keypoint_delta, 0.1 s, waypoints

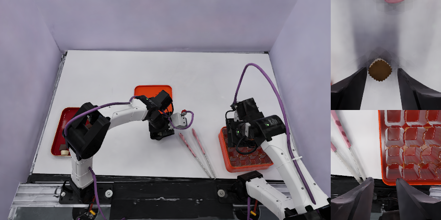R 257 806 341, -5 93 38, 100 2 7, 31. L -27 930 441, 35 93 2, 7 -1 -100, 45. Camera 951, 0 86 52, 100 0 0

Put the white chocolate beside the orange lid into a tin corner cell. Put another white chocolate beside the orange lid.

R499500500498500500507500499 L497460500501500497501498506
